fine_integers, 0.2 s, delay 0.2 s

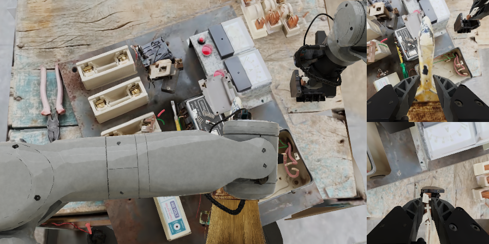R 386 -423 71, 4 12 -99, 95 -31 0, 15. L 266 -176 146, 17 -13 -98, -41 -91 5, 28. Camera 149 -19 946, 27 -10 -96, -35 -94 0
38619,-42342,7106,-24795,-18026,-1588,1464,26623,-17648,14642,29707,-6252,2969,2781

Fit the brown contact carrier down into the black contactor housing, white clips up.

39148,-43046,6331,-24815,-18014,-1551,0,26033,-19632,13619,29734,-6254,3013,0
